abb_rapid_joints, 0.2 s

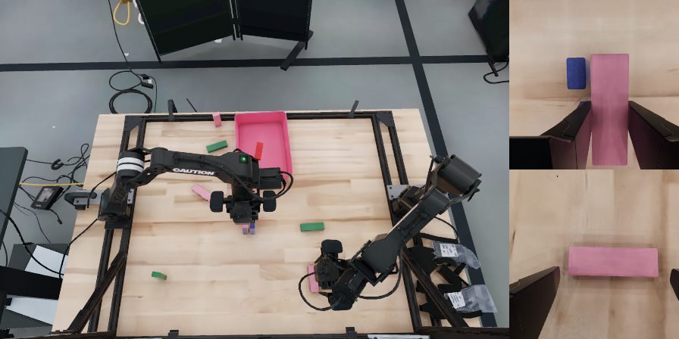R joints 44 99 52 -22 18 38, -209 -167 37, -2 47 -88, 100 4 0, 79. L joints 2 121 101 -71 14 92, -29 53 93, -23 0 -97, 1 100 -1, 23. Camera -321 16 1036, 42 0 -91, -2 -100 -1
T_ROB_R: MoveAbsJ [43.8,98.5,52.0,-22.2,17.7,38.0], vmax, fine, tool0;
T_ROB_R: g_MoveTo 79.4;
T_ROB_L: MoveAbsJ [2.2,120.8,101.1,-70.6,13.7,92.2], vmax, fine, tool0;
T_ROB_L: g_MoveTo 23.3;

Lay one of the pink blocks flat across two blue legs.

T_ROB_R: MoveAbsJ [43.4,100.5,52.1,-20.3,17.9,37.6], vmax, fine, tool0;
T_ROB_L: MoveAbsJ [2.2,120.9,100.6,-70.1,13.6,92.1], vmax, fine, tool0;
T_ROB_L: g_MoveTo 12.2;
